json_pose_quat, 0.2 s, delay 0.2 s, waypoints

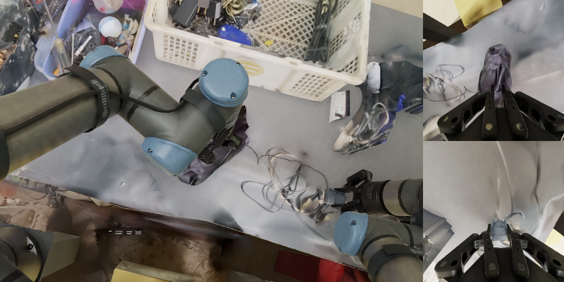R 314 -402 18, 1 20 -98, -100 6 0, 38. L 368 -40 75, -3 -10 -99, 35 93 -10, 18. Camera 150 40 849, 26 -10 -96, 22 -96 16
{"right": {"position": [0.314, -0.402, 0.018], "rotation": [0.073, -0.682, 0.725, 0.071], "gripper": 0.038}, "left": {"position": [0.368, -0.040, 0.075], "rotation": [0.003, -0.176, -0.983, 0.053], "gripper": 0.018}}

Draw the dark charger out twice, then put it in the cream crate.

{"right": {"position": [0.299, -0.529, 0.019], "rotation": [0.076, -0.661, 0.743, 0.069], "gripper": 0.000}, "left": {"position": [0.367, -0.039, 0.073], "rotation": [0.010, -0.176, -0.983, 0.049], "gripper": 0.000}}
